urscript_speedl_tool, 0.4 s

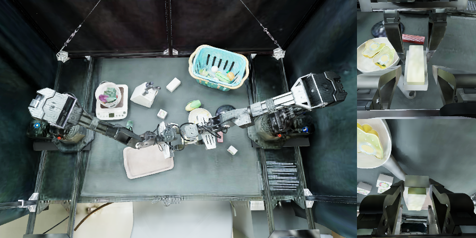R 76 942 215, -47 88 -11, 23 1 -97, 37. L 31 917 207, 87 46 15, 17 0 -99, 45. Camera 1015, 0 95 31, 100 0 0

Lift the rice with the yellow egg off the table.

speedl(in_tool([0.000, 0.000, 0.000, 0.00, 0.00, 0.00]), a=5) # right
rq_move(255) # right
speedl(in_tool([-0.005, 0.000, 0.024, 0.00, 0.00, 0.00]), a=5) # left
rq_move(80) # left
